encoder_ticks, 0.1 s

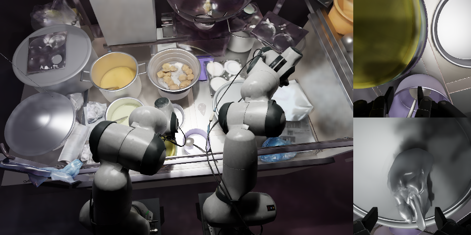R joints -1 51 -41 -82 40 97 9, 562 -495 282, -19 33 -93, -86 -51 0, 89. L joints -27 29 -1 -132 -26 154 -70, 424 -24 170, -15 -14 -98, 91 -41 -8, 42. Camera 45 -11 1347, 39 -3 -92, -10 -100 -1
2039,2630,1583,1118,2503,3155,2147,89,1745,2380,2036,549,1747,3805,1252,42

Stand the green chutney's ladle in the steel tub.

2039,2630,1583,1118,2503,3155,2147,89,1759,2350,2091,523,1749,3813,1201,42
